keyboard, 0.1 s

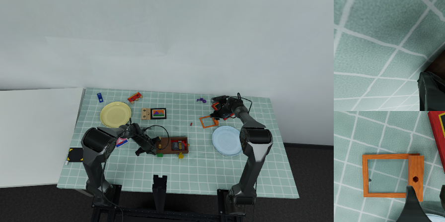R 324 965 565, -6 97 25, 97 0 24, 33. L -40 1004 360, 44 88 -16, 82 -32 47, 0. Camera 1025, 2 85 53, 100 -3 0

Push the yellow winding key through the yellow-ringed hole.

R> x1
